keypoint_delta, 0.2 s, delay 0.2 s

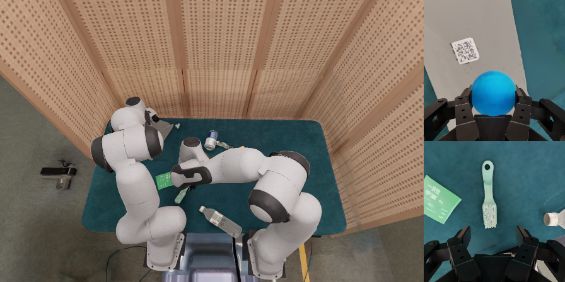R -119 1146 381, -16 96 -24, 85 1 -53, 65. L -351 1196 689, 1 100 -3, 76 -3 -65, 50. Camera 1268, 2 87 49, 100 -2 0

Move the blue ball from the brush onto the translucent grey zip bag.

R487511502501500494504500500 L497501508468502533528498479
